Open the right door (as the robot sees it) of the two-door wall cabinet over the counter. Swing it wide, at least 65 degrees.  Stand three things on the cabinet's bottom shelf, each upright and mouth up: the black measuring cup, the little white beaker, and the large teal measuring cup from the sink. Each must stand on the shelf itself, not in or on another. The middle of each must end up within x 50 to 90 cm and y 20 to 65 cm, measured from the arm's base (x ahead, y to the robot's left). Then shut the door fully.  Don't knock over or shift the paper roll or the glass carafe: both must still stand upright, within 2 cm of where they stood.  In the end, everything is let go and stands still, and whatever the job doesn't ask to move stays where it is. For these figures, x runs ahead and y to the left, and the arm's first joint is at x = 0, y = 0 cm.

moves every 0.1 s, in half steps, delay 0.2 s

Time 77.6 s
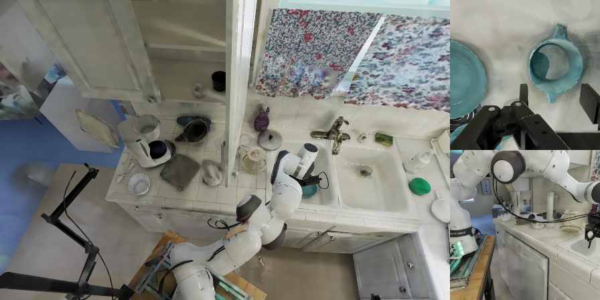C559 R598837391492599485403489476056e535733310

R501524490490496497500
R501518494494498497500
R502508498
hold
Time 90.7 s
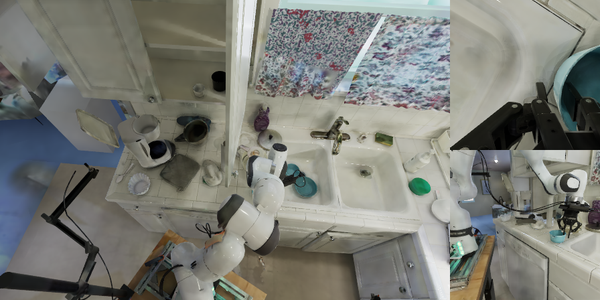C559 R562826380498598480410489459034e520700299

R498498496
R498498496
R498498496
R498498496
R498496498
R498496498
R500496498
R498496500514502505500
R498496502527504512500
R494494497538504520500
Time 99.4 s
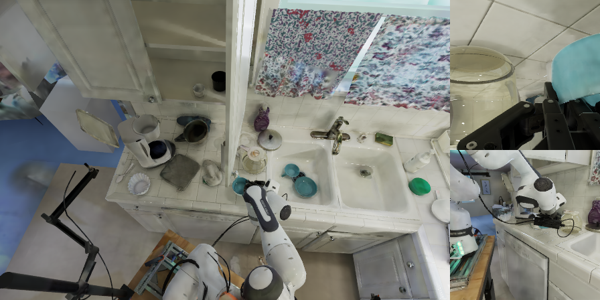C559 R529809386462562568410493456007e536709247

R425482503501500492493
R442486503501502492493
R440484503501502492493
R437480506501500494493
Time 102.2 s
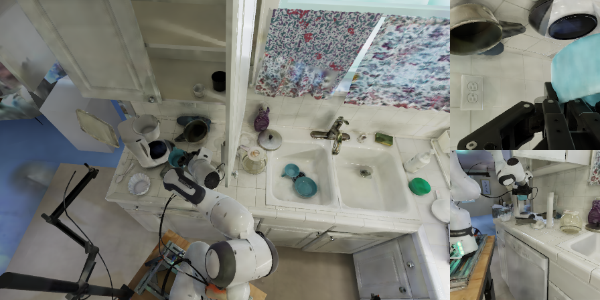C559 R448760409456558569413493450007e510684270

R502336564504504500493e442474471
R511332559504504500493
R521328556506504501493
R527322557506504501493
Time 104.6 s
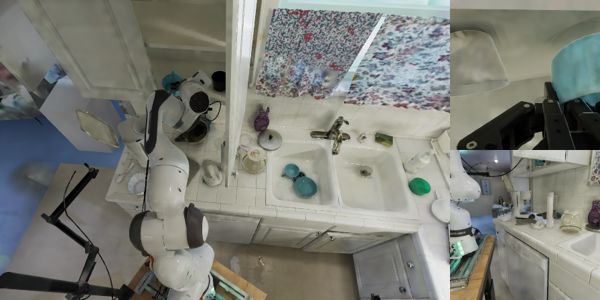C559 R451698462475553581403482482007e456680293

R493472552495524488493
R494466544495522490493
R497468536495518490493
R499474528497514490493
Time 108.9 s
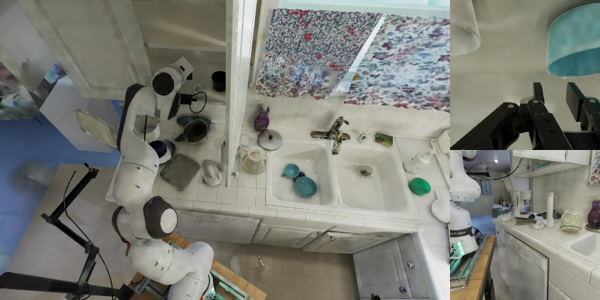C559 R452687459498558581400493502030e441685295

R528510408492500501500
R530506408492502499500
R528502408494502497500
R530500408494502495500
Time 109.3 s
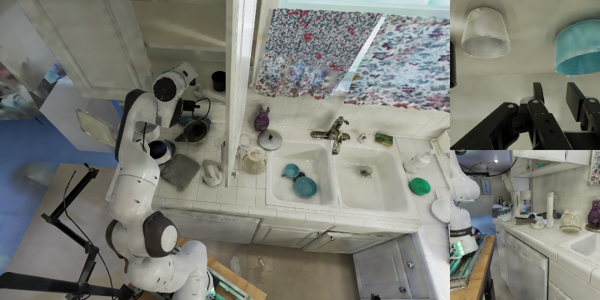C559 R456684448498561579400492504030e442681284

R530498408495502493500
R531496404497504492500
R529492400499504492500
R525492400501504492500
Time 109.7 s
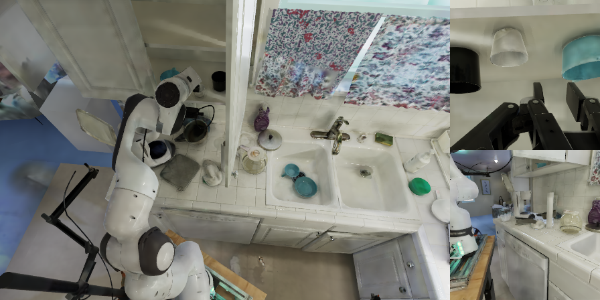C559 R461682436500564577400493505030e440680275

R525492398501502492500
R525492396501502494500
R522496410
R520496411502500496500
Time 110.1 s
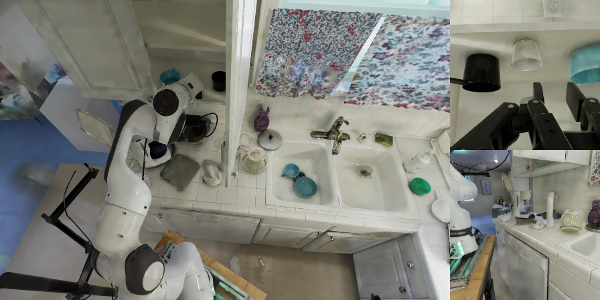C559 R466679422504565576400497508030e435682266

R517498419
R514502431504498496500e475518444
R512502439
R509504447
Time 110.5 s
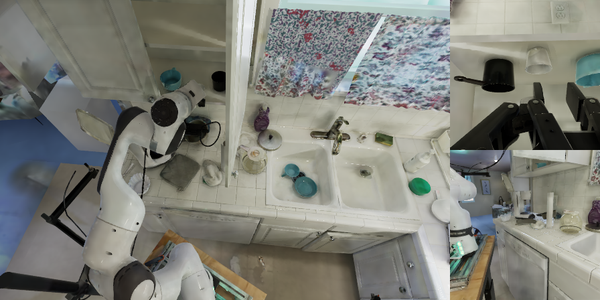C559 R470676411507565575401499510030e431684259

R508506451502498498500
R506506458
R505508464
R503508468
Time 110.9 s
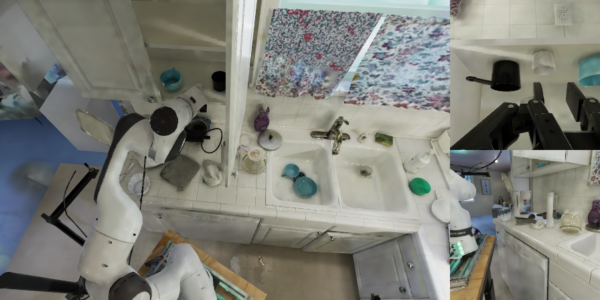C559 R471675405508565576401499511030e429685255

R503508470
R503508470
R503506470
R502506474
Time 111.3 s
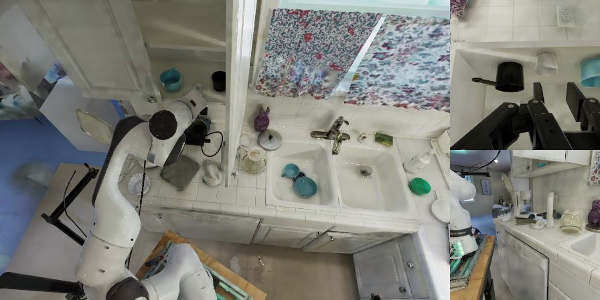C559 R472675402509565576401500512030e428687253

R500508480
R497510486
R497510490
R497510490
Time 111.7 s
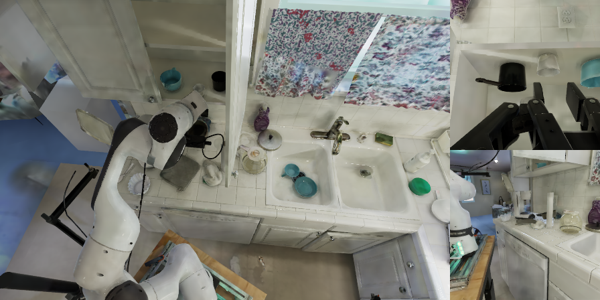C559 R473674400509565576401500512030e428687251

R497510490
R497508492
R496504496
hold
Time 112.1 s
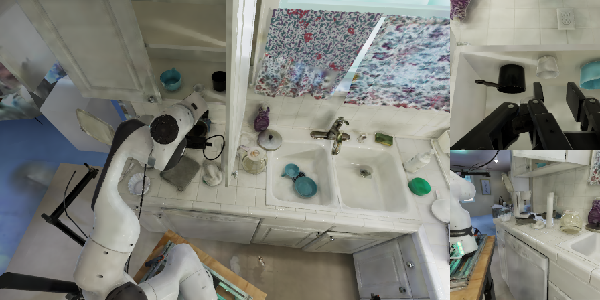C559 R473676399508565576401500510030e427687251

hold
R502498504
R502496504
R502496504
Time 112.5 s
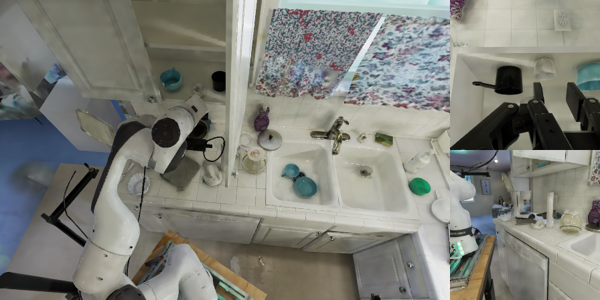C559 R472676399507565576400500509030e427688250

R502496504
R502498504
R502498504
hold
hold
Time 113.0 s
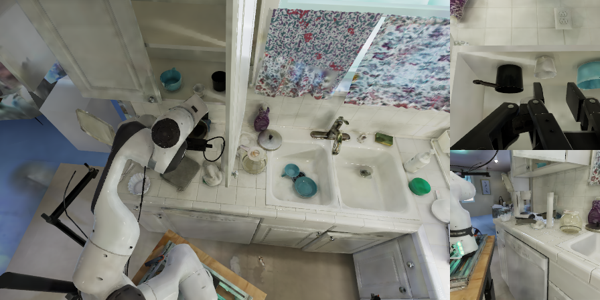C559 R472676399507564577400500509030e427688249

hold
R496496474496498498500
R493490445494496495500
R488486415491494493500
R487490417490496495500
R490492407489496493470
R495498401487496491470
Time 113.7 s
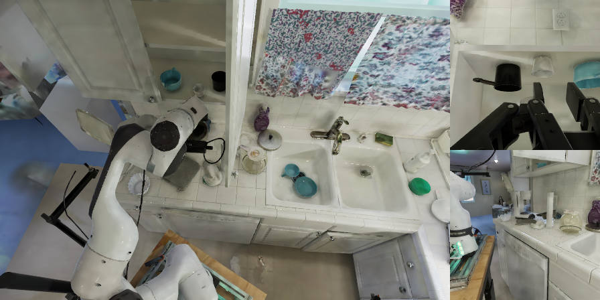C559 R471673392506564576400501507030e426689246

R498498391485494491472
R500502410487496493483
R502500408487494493493
R507502404487492493500
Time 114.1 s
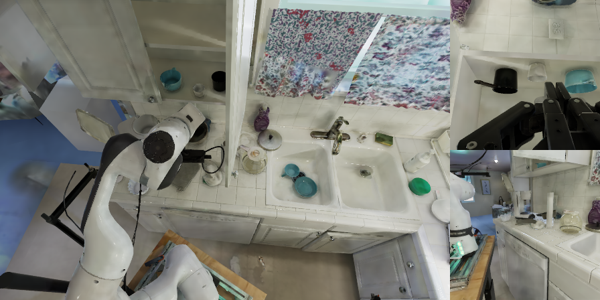C559 R470670380505566575400504503000e425692240

R509502394484490495500
R508502412486492495500
R512502411486492497500
R516504407486490497500
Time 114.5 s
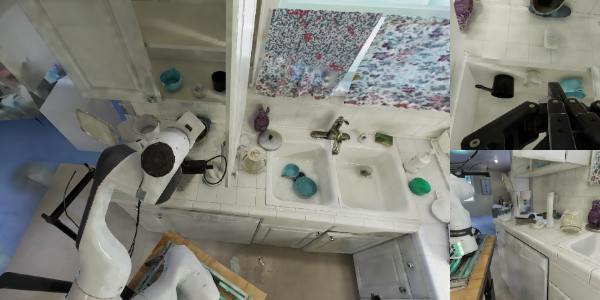C559 R470668368502569572400505498000e425694235

R521502396484488497500e528504456
R518502415486490497500e527502464
R522502414486488499500
R528502412486484499500
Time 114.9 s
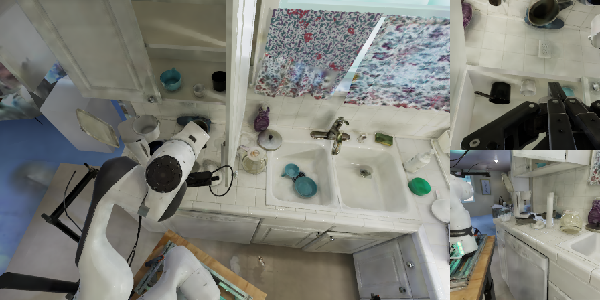C559 R473668357498572570401506492000e428695230

R537502403486482499500
R529500422488488499500
R535502423488486499500
R541508421488482499500
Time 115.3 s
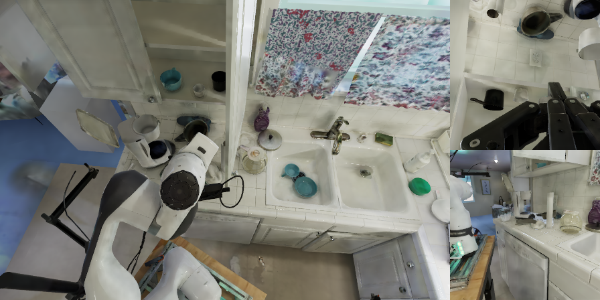C559 R477668346492573567402505483000e432696225

R552510412488480501500
R544508430490484501500
R552512436492482501500
R559518443494480501500
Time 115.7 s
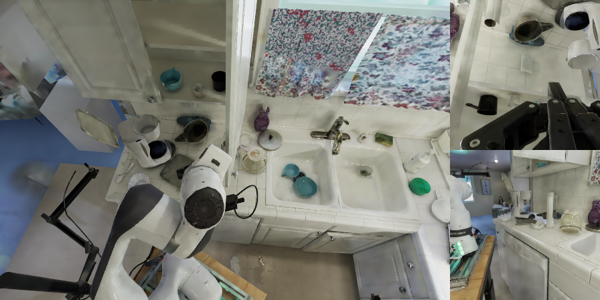C559 R483668336485574566403503474000e436695222

R572524440494476503500
R558520453492482503500
R564526464494480503500
R571530472496476502500
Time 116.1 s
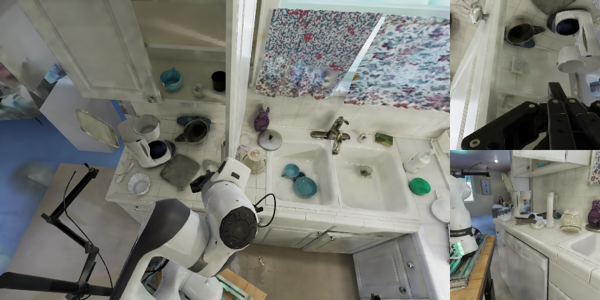C559 R492670329477573565407502464000e441694219

R583536471498474504500
R564530476496480504500
R565532492496478504500e572474504
R566532508498474502500e579470513
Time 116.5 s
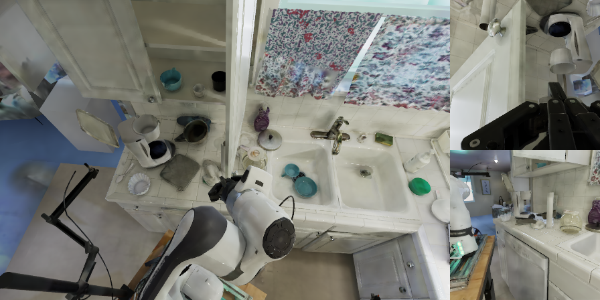C559 R502674326468570564411501454000e449692218

R575534517498470502500
R577532537500470504500
R573528555500470504500
R565524564500472504500
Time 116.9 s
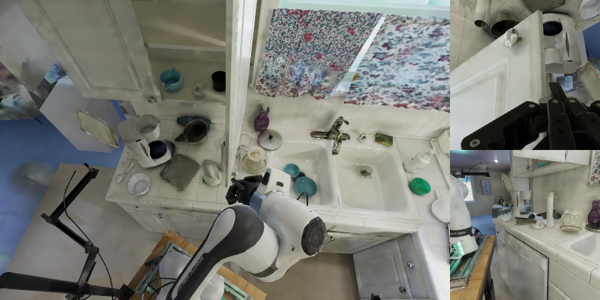C559 R511679329458566562418501443000e459688220

R534512569502476502500
R510504569502480502500
R477494550500488500500
R455488530
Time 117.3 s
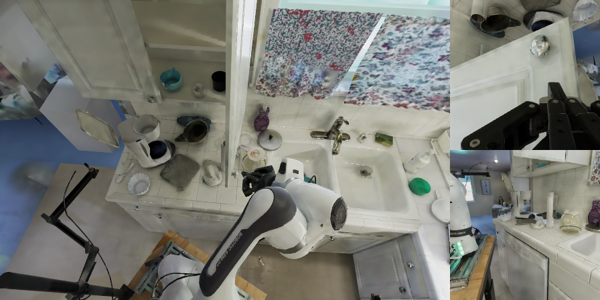C559 R516685340447564556427500432000e469683226

R432486516500504498500
R417488511500512500500
R432494502498514502500
R426500501498516502500
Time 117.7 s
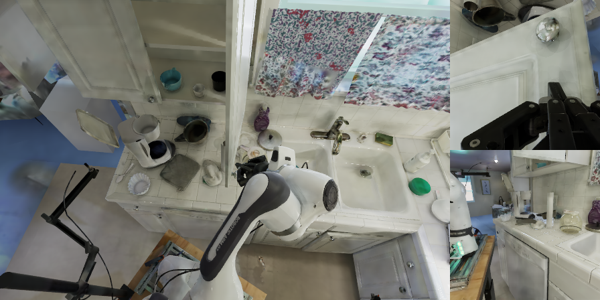C559 R509683346447564555428501430000e469683227

R419502505498518504500
R411504512498522504500
R404506519498522502500
R404506523498522502500
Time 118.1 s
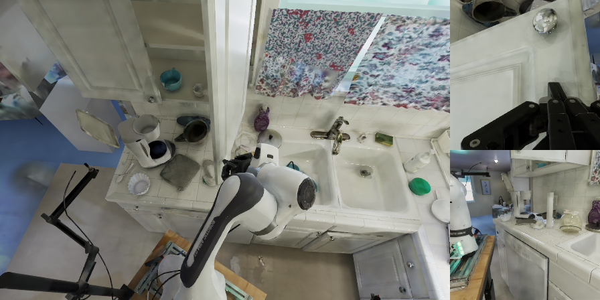C559 R498682348451564559424501435000e463686223

R405508526498524502500
R432508516498520502500
R436508520498520502500e464526479
R437506526498520504500e465522483
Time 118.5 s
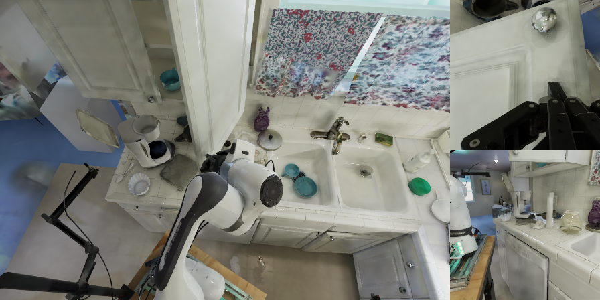C559 R483682353456565562419502441000e456689219

R429506536500522504500
R443506527498516504500
R441506533498518502500
R442504539498520502500
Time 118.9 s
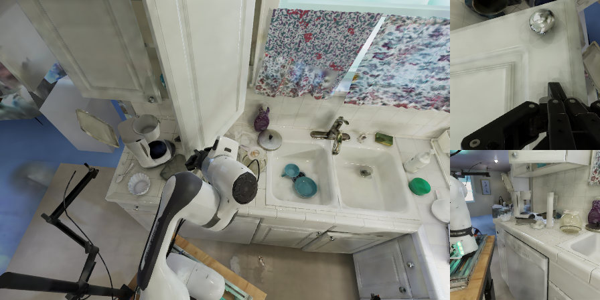C559 R473683358460564565415501447000e452691218

R437502549498522502500
R450502538498518502500
R452502542498518500500
R453502550498520502500
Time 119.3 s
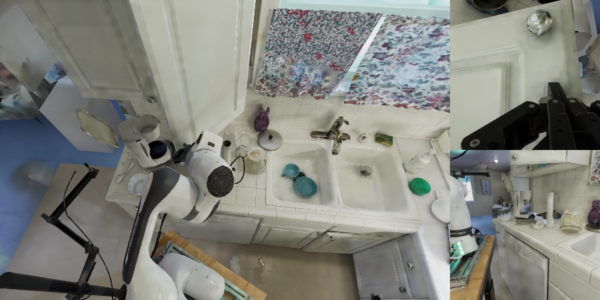C559 R464683365464564568412501453000e448692218

R448502562498522502500
R459502551498518502500
R459502559498518502500
R460498567498518502500
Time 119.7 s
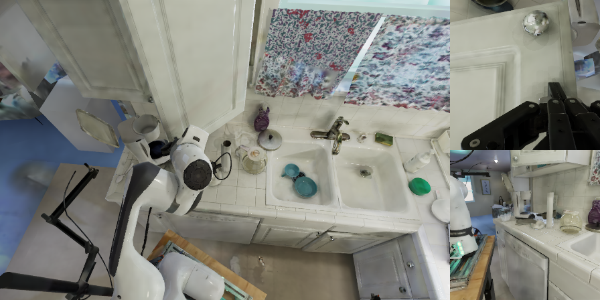C559 R455683372470564571409501460000e445692221

R455494578498520502500
R464492565496516502500
R463490573496516502500
R465488579498516504500
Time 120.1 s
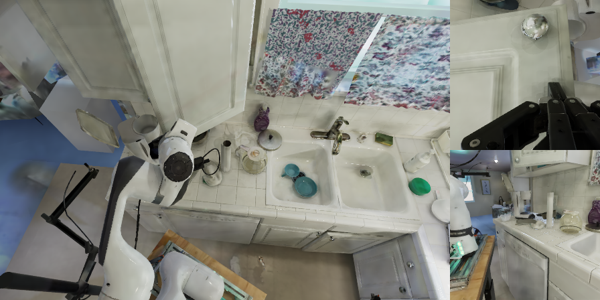C559 R449685380475564573406502467000e442690225

R462486591498518504500e492468572
R469488576498514502500
R473488580498516502500
R476488586496518500500
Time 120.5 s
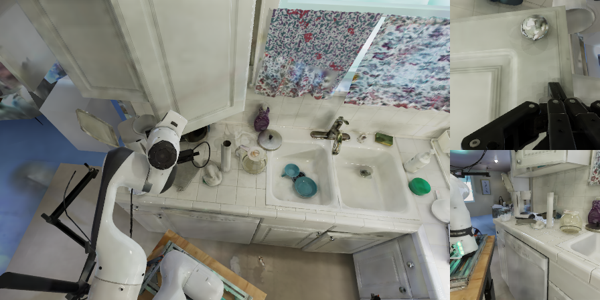C559 R443685390480563575404501473000e439688231

R475488596496520500500
R481488581496516500500
R484488585496516500500
R486486589498516500500
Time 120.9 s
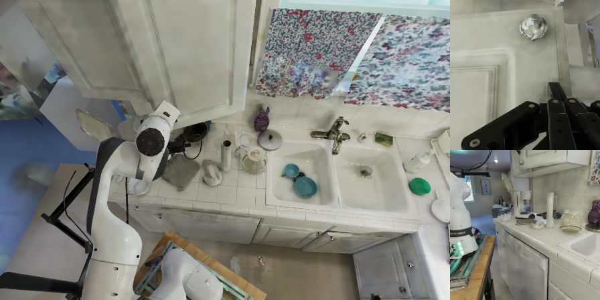C559 R438685401484563576402500480000e438685240

R485484595498518500500
R487484603498518500500
R488484607498520500500
R493484602498518500500
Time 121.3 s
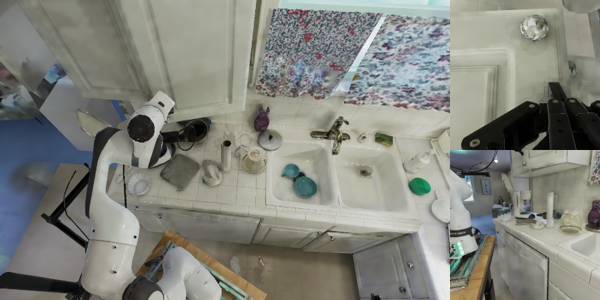C559 R436685412490564576401500487000e437682250

R496482592500516502500
R501480580500514502500
R502478572500512502500
R504478563500512502500e530488565
